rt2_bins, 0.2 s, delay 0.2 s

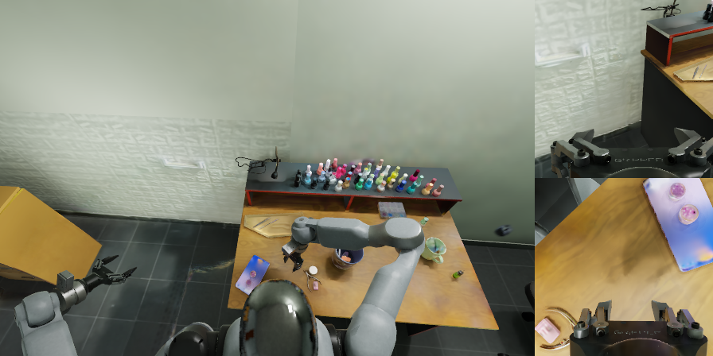R 354 -64 69, -13 17 -98, 77 63 1, 52. L 307 589 284, 73 -39 -57, -47 -88 0, 102. Camera -69 2 1272, 62 2 -78, 0 -100 -3

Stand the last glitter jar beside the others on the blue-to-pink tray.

0 130 105 128 126 127 126 122 128 128 128 128 128 128 0
